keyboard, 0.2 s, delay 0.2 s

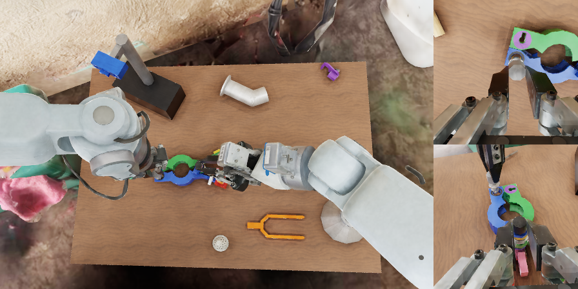R -122 813 177, -84 53 15, 17 -1 98, 14. L -215 809 162, -2 100 -1, 95 2 30, 16. Camera 967, -11 96 26, 99 11 0

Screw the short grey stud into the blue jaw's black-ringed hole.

R> x14 L> f3 x16
